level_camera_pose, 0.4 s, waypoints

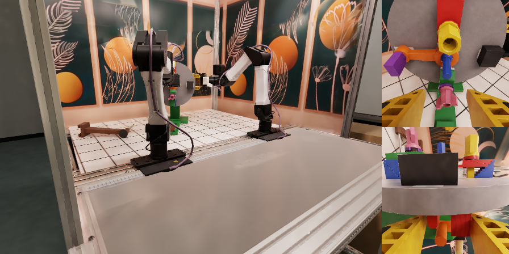R 3 71 1293, -97 2 -23, -3 -100 0, 49. L -107 66 1127, 2 26 97, 100 -2 -1, 47. Camera 328, 0 26 96, 100 0 0
R501518573403502477497400500049 L473517532502526597600498499047

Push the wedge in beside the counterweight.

R501517573403502477498400499027 L473517532501526597600498500048
